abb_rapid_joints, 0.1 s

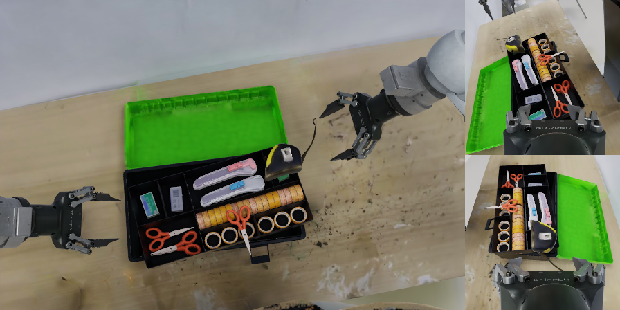R joints -49 35 5 102 2 -21 -79, 391 -205 220, 3 57 -82, 100 -3 2, 87. L joints 88 -15 -32 -114 -16 -4 64, 312 214 249, 3 -65 -76, -95 22 -23, 66. Camera 86 51 1118, 33 -7 -94, -22 -98 0
T_ROB_R: MoveAbsJ [-48.5,34.9,5.1,102.2,1.8,-21.0,-78.5], vmax, fine, tool0;
T_ROB_R: g_MoveTo 87.4;
T_ROB_L: MoveAbsJ [87.6,-14.7,-32.2,-113.9,-16.0,-3.9,64.4], vmax, fine, tool0;
T_ROB_L: g_MoveTo 66.4;

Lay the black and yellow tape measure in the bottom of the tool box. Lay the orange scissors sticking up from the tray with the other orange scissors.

T_ROB_R: MoveAbsJ [-40.3,40.1,-5.2,98.0,-1.2,-19.6,-79.0], vmax, fine, tool0;
T_ROB_R: g_MoveTo 86.0;
T_ROB_L: MoveAbsJ [55.6,-27.4,-6.7,-112.2,-4.0,-2.1,81.0], vmax, fine, tool0;
T_ROB_L: g_MoveTo 56.5;
